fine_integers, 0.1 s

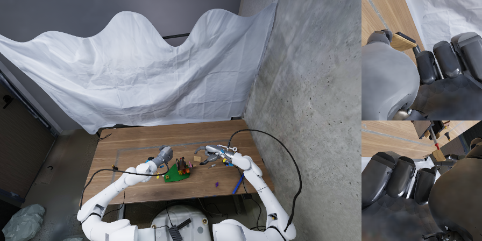R 440 -162 332, -18 66 -73, -97 -26 1, 71, tips -80 -126 220, -79 -210 222, -31 -144 124, -10 -148 121, 4 -149 111. L 538 74 289, 78 30 -55, 50 -83 25, 43, tips -55 135 228, -53 189 229, -23 143 133, -4 147 129, 11 154 118. Camera -90 -40 1311, 67 -1 -75, -6 -100 -3
43979,-16222,33190,-20363,15734,8135,7057,-7953,-12591,22041,-7949,-21044,22153,-3140,-14392,12427,-995,-14817,12134,428,-14949,11078,53792,7390,28889,-25920,-9063,-14740,4292,-5496,13506,22753,-5326,18949,22883,-2279,14323,13317,-355,14706,12927,1060,15436,11753

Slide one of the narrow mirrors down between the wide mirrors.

43978,-16218,33192,-20367,15727,8129,7204,-7935,-12642,22047,-7913,-20956,22164,-3142,-14400,12415,-988,-14802,12157,423,-14969,11059,53834,3886,29861,-26010,-7146,-15113,0,-5495,13504,22754,-5321,18939,22881,-2284,14330,13303,-355,14706,12926,1053,15450,11739
